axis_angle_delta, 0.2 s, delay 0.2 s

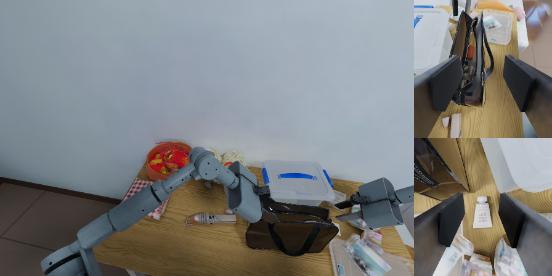R 647 -501 132, 24 43 -87, 92 -38 7, 44. L 583 -196 259, -7 -71 -70, -100 8 2, 52. Base. Camera 257 1 823, 77 0 -64, 0 -100 -1

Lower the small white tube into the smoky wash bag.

right position: 0.3 0.1 -1.7; rotation: -0.23 -0.76 0.60 0.7; gripper: 4.2
left position: -0.1 -0.4 -0.6; rotation: 0.64 -0.64 0.43 0.1; gripper: 5.1
base: 0.0 0.0 0.0
